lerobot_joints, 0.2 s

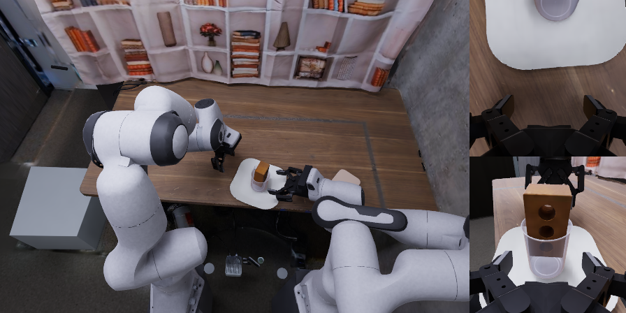R joints 88 -74 -130 -164 -50 186 -116, 375 -79 84, 34 85 -41, 93 -38 0, 85. L joints 22 19 -33 -137 -8 149 66, 467 113 55, -11 -23 -97, -92 40 1, 85. Camera -169 48 1094, 54 3 -84, 7 -100 1
{"right_j1.pos": 88.5, "right_j2.pos": -74.0, "right_j3.pos": -129.6, "right_j4.pos": -163.8, "right_j5.pos": -50.0, "right_j6.pos": 186.4, "right_j7.pos": -116.5, "right_grip.pos": 100, "left_j1.pos": 21.5, "left_j2.pos": 19.2, "left_j3.pos": -32.8, "left_j4.pos": -137.1, "left_j5.pos": -8.3, "left_j6.pos": 149.4, "left_j7.pos": 65.8, "left_grip.pos": 99}

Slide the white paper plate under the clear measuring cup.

{"right_j1.pos": 84.6, "right_j2.pos": -74.0, "right_j3.pos": -128.7, "right_j4.pos": -165.1, "right_j5.pos": -50.5, "right_j6.pos": 183.7, "right_j7.pos": -116.9, "right_grip.pos": 100, "left_j1.pos": 21.5, "left_j2.pos": 19.2, "left_j3.pos": -32.8, "left_j4.pos": -137.1, "left_j5.pos": -8.3, "left_j6.pos": 149.4, "left_j7.pos": 65.8, "left_grip.pos": 100}
